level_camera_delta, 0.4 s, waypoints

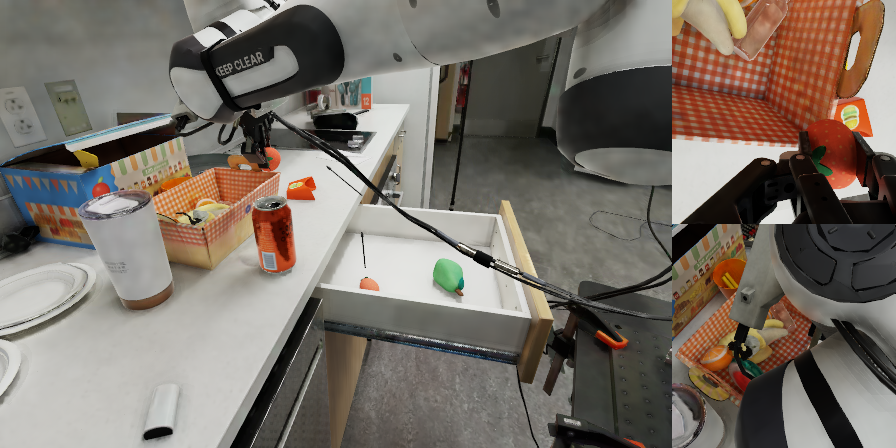R -152 206 685, 0 86 51, 8 -50 86, 33. Camera 547, -2 47 88, 100 3 0

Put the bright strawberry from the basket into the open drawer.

R677567505479506513468
